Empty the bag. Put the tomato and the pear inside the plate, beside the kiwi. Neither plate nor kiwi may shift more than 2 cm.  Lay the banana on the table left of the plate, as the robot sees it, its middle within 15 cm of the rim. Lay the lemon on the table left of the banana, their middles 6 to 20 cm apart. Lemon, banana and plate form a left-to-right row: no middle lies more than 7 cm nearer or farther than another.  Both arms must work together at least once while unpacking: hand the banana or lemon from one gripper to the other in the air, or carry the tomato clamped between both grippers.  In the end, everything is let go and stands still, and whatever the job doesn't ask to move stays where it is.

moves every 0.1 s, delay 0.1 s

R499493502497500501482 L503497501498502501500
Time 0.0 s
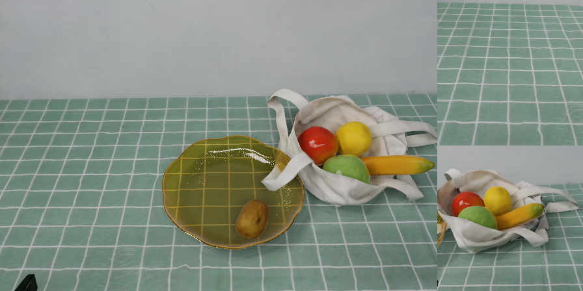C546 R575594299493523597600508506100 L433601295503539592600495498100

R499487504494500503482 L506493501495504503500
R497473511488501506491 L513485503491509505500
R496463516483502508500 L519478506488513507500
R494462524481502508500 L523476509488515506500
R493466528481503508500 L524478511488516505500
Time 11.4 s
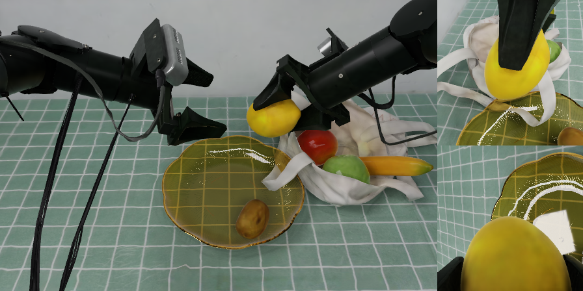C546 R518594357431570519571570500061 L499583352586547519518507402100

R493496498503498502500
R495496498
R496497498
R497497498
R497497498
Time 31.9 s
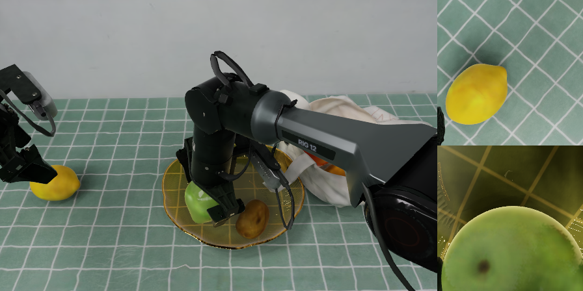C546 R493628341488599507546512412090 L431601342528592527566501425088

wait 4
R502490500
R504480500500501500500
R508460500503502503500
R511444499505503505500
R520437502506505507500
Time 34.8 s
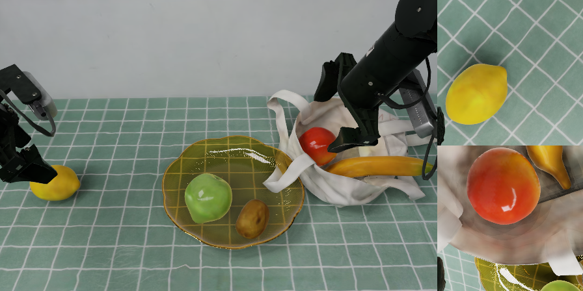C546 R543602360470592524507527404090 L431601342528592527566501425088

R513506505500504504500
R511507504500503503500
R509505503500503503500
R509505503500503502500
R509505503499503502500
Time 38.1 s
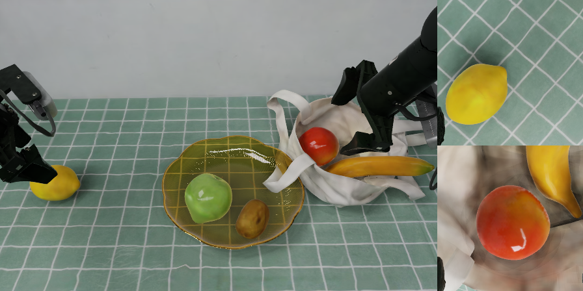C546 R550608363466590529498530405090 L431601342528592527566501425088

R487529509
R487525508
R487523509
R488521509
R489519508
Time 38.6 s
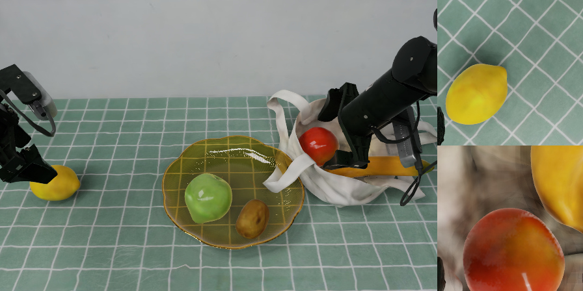C546 R547621367467590530496530405090 L431601342528592527566501425088

R491511507
R492505507
R494500505503499500495
R495498504502499500495
R496498503502499500490
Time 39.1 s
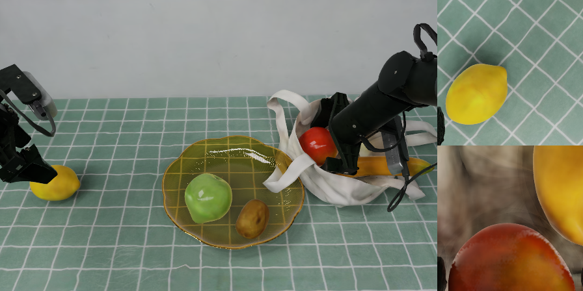C546 R545626368467589530496531405087 L431601342528592527566501425088

R496498501501499500490
R496498501501499500490
R496498501501499500490
R496498501501499500490
R496498501501499500490
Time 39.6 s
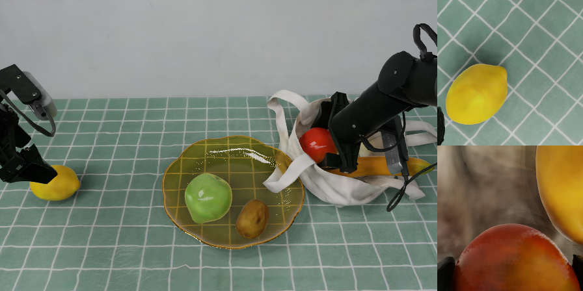C546 R545626369467589530496531405073 L431601342528592527566501425088

R497498501501499500490
R498498501501499500495
R499498501501500500495
R499491501501500500495
R500485501501500500505
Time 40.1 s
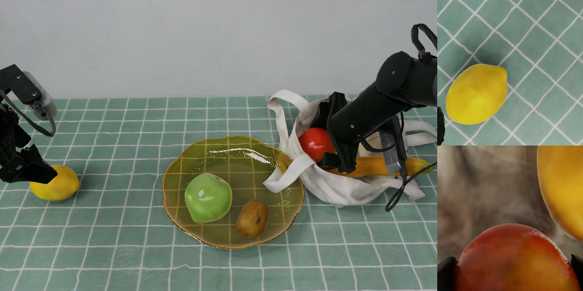C546 R544626369467589531497531405071 L431601342528592527566501425088

R501468500
R502452499
R503439497
R504433496
R495435493498498496500
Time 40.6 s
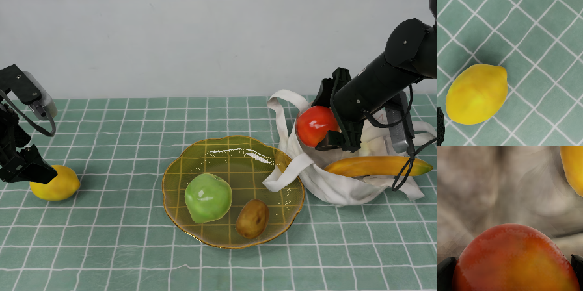C546 R543611370466588532497533406071 L431601342528592527566501425088

R485439490497496493500
R473461487498494490500
R464482485498492488500
R463498487499492488500
R465508489499493489500
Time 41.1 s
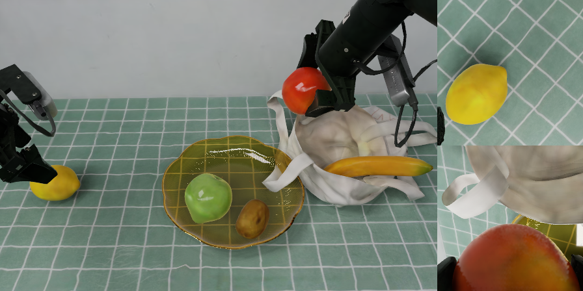C546 R532592367471591529509532406071 L431601342528592527566501425088

R466513490500493490500
R466515491501493491500
R470521492499494491500
R474527494498495492500
R477530495497496492500
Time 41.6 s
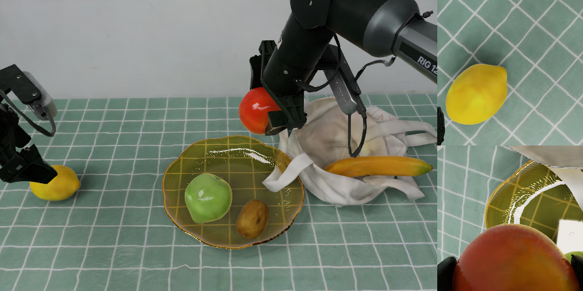C546 R517598363478594526523531408071 L431601342528592527566501425088

R483534495496497493500
R488537496495499493500
R493533497495500494500
R496530498495501495500
R498525499496501496500
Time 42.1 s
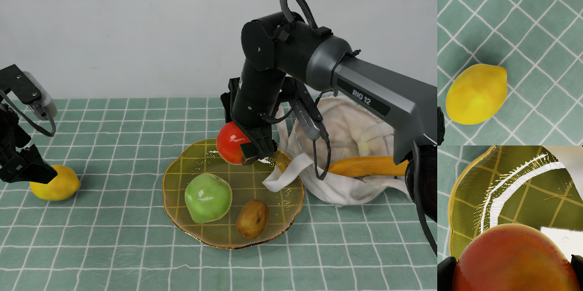C546 R508613360484597519530523408071 L431601342528592527566501425088

R499521500497501496500
R500514500498501497500
R501511500499501497500
R501509500
R501508500499500498500
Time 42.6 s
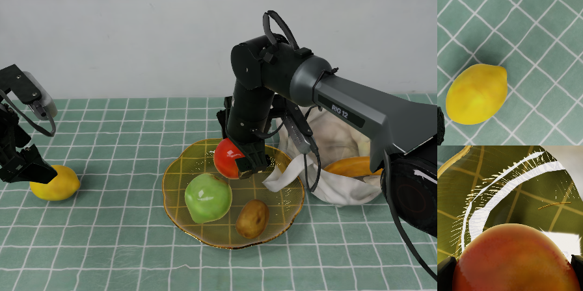C546 R507623360488598514530518406071 L431601342528592527566501425088

R502508500
R502508501
R501507501
R500507501
R501506501
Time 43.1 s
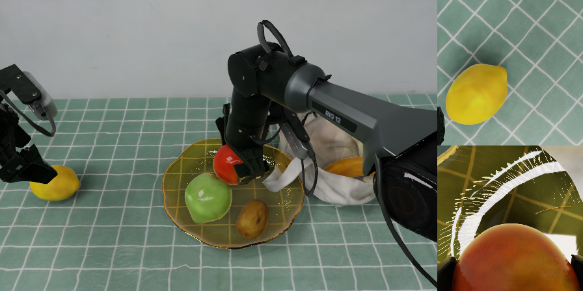C546 R507626360489599513531516406071 L431601342528592527566501425088

R502504500500501498519
R502502499500501498519
R503501499500501498511
R503500500
R504500500
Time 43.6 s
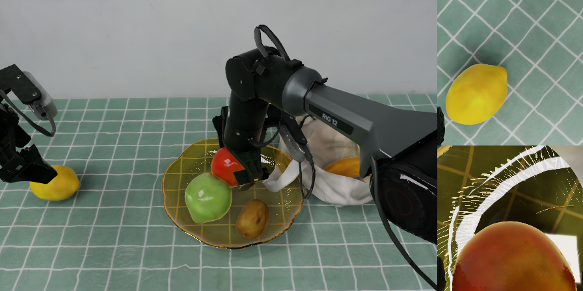C546 R506628360489598513531516406089 L431601342528592527566501425088

R504500500
R504500500
R504500500
R504500500
R503500500
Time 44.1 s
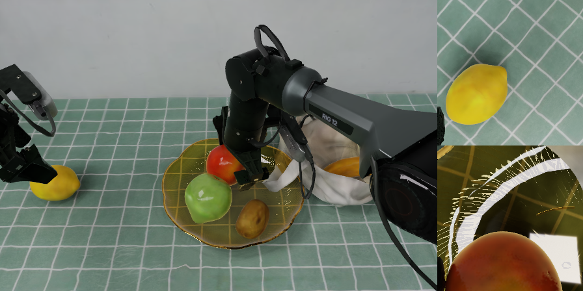C546 R506628360489598513531516406089 L431601342528592527566501425088

hold
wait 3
R502490499500498500500
R504480498501496500500
R507459496504493502500
R509441495507489503500
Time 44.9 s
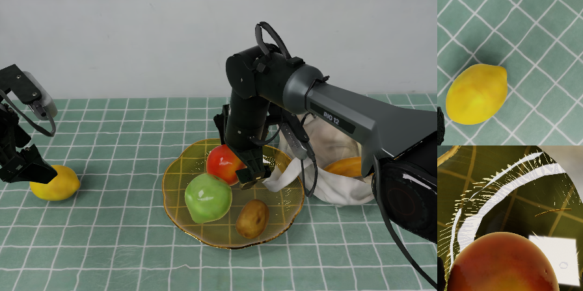C546 R507625359490598514532517407089 L431601342528592527566501425088

R516436494509485503500
R522438494509482502500
R528454494507479500495
R531466495506478498495
R533479495504477497490
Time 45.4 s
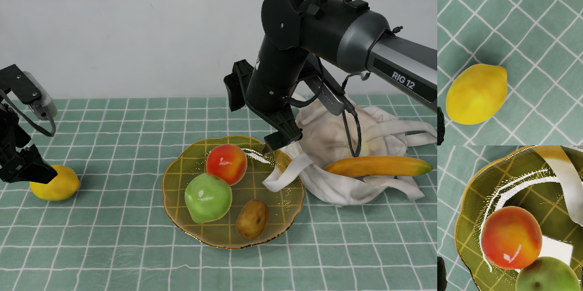C546 R514601358483596523552529420086 L431601342528592527566501425088

R533486495503476496490
R533491495503476496490
R533494496503475496490
R533496497503475496490
R533496498504475497490
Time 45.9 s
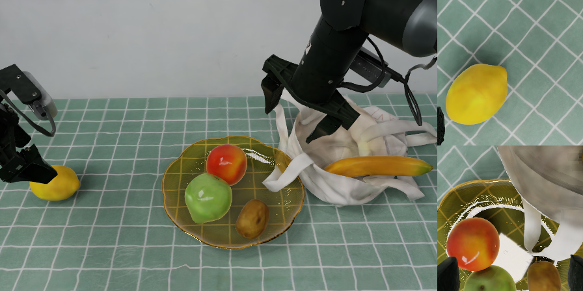C546 R528597355482596520577526442068 L431601342528592527566501425088

R533496498504476498490
R532496499505476498490
R532496499505476498491
R531496499506475498495
R532496499506476499500
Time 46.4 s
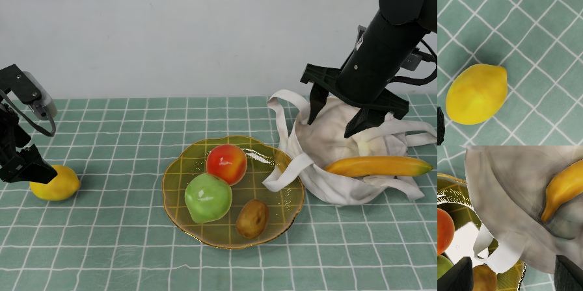C546 R543597354480597517593524473051 L431601342528592527566501425088

R532496500507476499500
R532496500507476499500
R531496500508476499500
R531496499509476500500
R532496499509476500500
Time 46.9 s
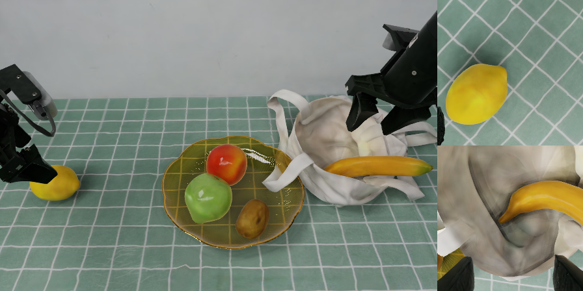C546 R555597353478596516597522504051 L431601342528592527566501425088

R532496499510476499500
R532496499510477499500
R531496499511477498500
R530496500511479498500
R520496501509485499500
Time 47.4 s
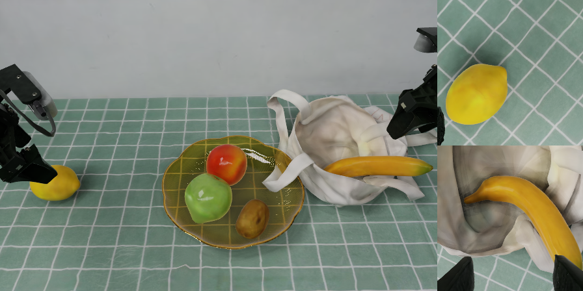C546 R569597351473595518591518538051 L431601342528592527566501425088

R517496501508487499500
R516496501507488499500
R516496501507489499500
R512496501506492500500
R510496500505493500500
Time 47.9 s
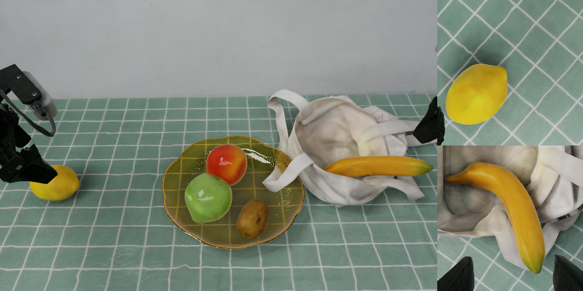C546 R578597351472594521581511558051 L431601342528592527566501425088

R508496500505494500500
R509496500505494500500
R508496501505495501500
R506496502504497501500
R505496501504497501500
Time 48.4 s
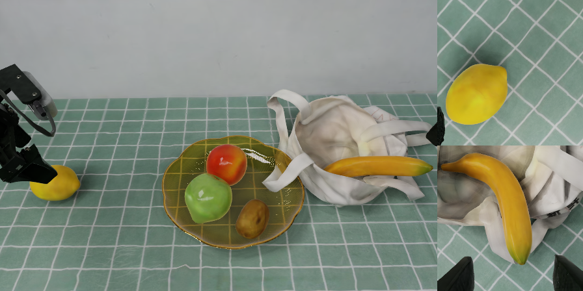C546 R582597350472593522576508565051 L431601342528592527566501425088

R505497501504497500500
R504497501503498501500
R502496502503499501500
R501496503
R500496502
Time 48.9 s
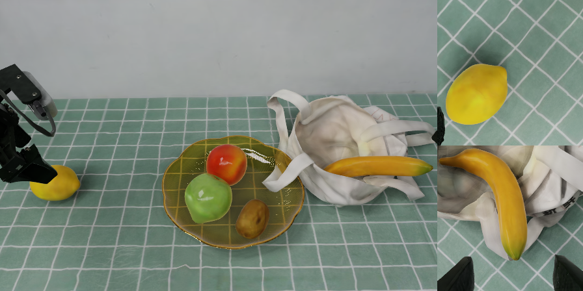C546 R584597350471593522573506568051 L431601342528592527566501425088

R500496502
R500496502
R500496502
R500496502
R500496502
R500497502
R501498502
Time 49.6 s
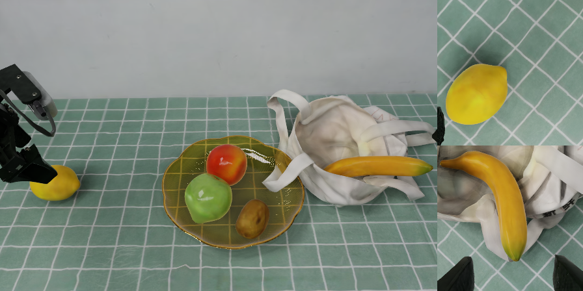C546 R583596350471593523573506568051 L431601342528592527566501425088

hold
hold
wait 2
R498508502499498500500
R497517503498497500500
R494530505497494500500
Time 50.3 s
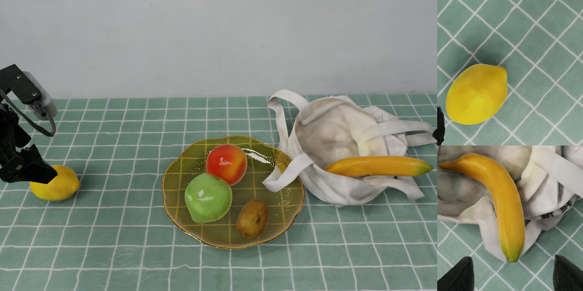C546 R584596351470592524573505568051 L431601342528592527566501425088

R491541506496492500500
R491541505496492500500
R488539506497494501500
R487537506498497501500
R487534506
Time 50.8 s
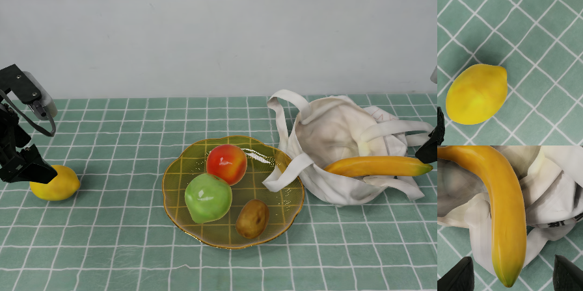C546 R582610353468593519567508573051 L431601342528592527566501425088

R488531506
R489526504
R490522503
R492517502
R494513501
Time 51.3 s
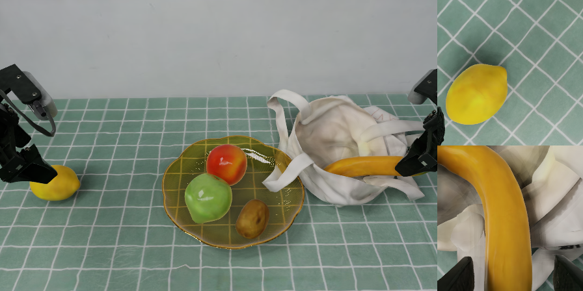C546 R578620355468593519567508573051 L431601342528592527566501425088

R495509499499499500494
R496506498499499500494
R496505498499499500488
R496505498499499500488
R496504499499499500488
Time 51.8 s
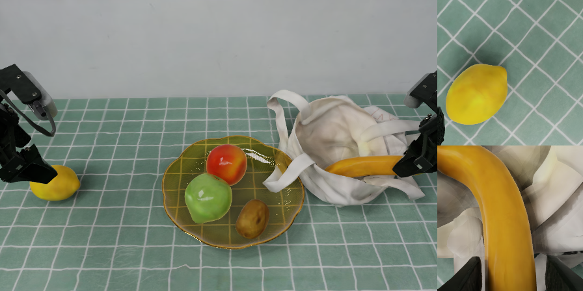C546 R578622355468593519567508573040 L431601342528592527566501425088

R496504499499499500488
R497503499499499500488
R497503499499499500488
R497504499499499500488
R497504499499499500494
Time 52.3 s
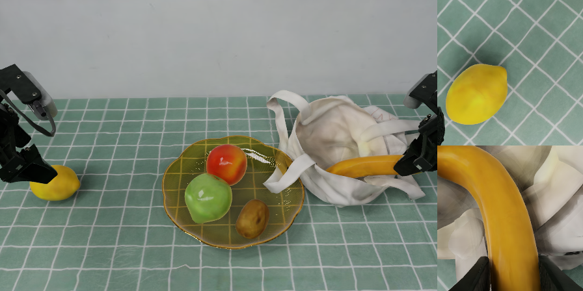C546 R578622355468593519567508574030 L431601342528592527566501425088

R497503499499499500494
R497496498499499500494 L504499499500500499494
R497488498499499500504 L509497499500500498494
R498474498 L516495499499501497488
R498462498 L522494498498501495488
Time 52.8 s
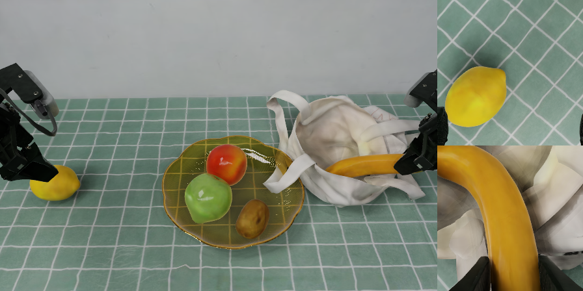C546 R578620355468593519567508574029 L433600342529592527565502424081

R499459496 L524494498498501494488
R498458495500499499500 L526492498498501493489
R499458495501500499500 L527490498498501493493
R499456495503501498500 L529489498498501492500
R499467496 L522491498498501494500
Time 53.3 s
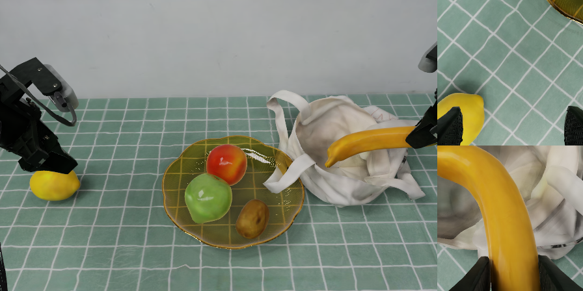C546 R577605356468592521567506574029 L441599342535590525564497423064

R491470494504498499500 L523491498498501494500
R481470493506495500500 L526491498497501493500
R475466492508493500500 L529490498497501492500
R479476494505494500500 L522492498497501494500
R472489493502491501500 L522493498497501494500
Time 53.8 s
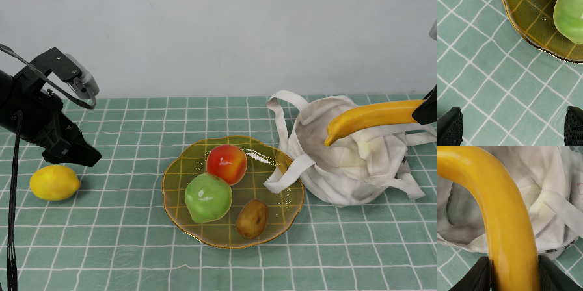C546 R573589354468590530565498576029 L452595342544587523562490422063

R463497492501487502500 L525493498497501493500
R457498491501484502500 L529493498497502492500
R453501490502483503500 L531492497496502492500
R453504490502483503500 L532493497496502492500
R453507490503483502500 L531493497495502492500
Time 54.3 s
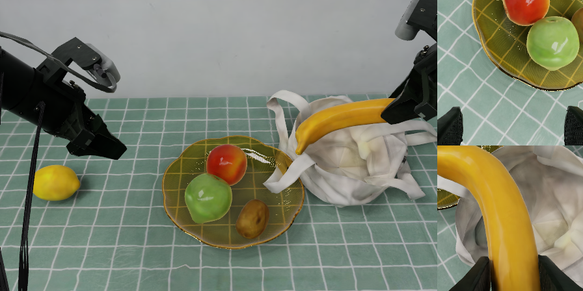C546 R560587352462589527552497585029 L461591342551584521559485421063

R454507492506485502500 L529494498496502493500
R454507493508486502500 L527494498496502493500
R454506494509486502500 L526494498496501493500
R468503496507491501500 L518496498496501495500
R468503496507491501500 L517497498496501495500
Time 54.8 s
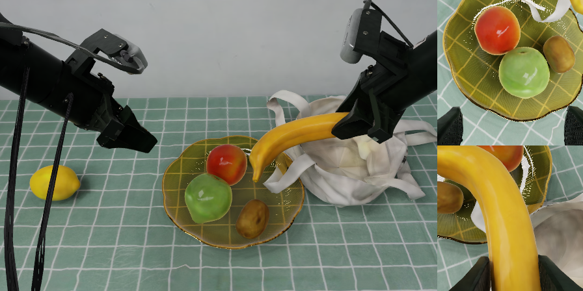C546 R542591348454585524533491594029 L472588342559579518555478419063

R466503495508491501500 L516497498497501496500
R465504495508490501500 L516497498497501496500
R471503495506492501500 L513498498497501496500
R476502496505493501500 L511499499497501497500
R479502497505494501500 L510499499497501497500
